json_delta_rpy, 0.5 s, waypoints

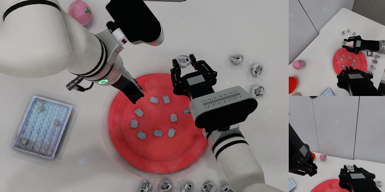R 430 -40 143, 90 30 -33, 32 -95 1, 31. L 364 61 177, 20 -27 -94, -81 -59 0, 9. Camera 109 38 780, 36 1 -93, 2 -100 0

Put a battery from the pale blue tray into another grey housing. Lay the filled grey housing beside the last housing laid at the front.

{"right": {"position": {"x": -23.0, "y": 11.3, "z": 11.1}, "rotation": {"roll": 0.4, "pitch": -10.2, "yaw": 6.9}, "grip": 0.29}, "left": {"position": {"x": 7.8, "y": -26.0, "z": 13.1}, "rotation": {"roll": -1.6, "pitch": -1.0, "yaw": -0.9}, "grip": 0.00}}
